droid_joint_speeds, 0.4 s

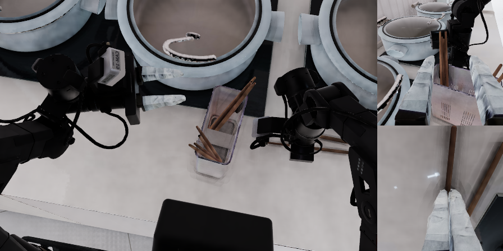R joints 28 126 -96 54 -8 -66, 346 -170 13, 1 -8 -100, 100 6 1, 4. L joints -18 95 -40 -64 -56 -2, 325 88 269, 28 -96 3, -96 -28 2, 39. Camera 58 16 884, 31 6 -95, 19 -98 0

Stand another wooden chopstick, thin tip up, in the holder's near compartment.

[-0.06, -0.32, 0.05, 0.05, 0.33, -0.02, 1.00, 0.00, 0.00, 0.00, 0.00, 0.00, 0.00, 0.61]
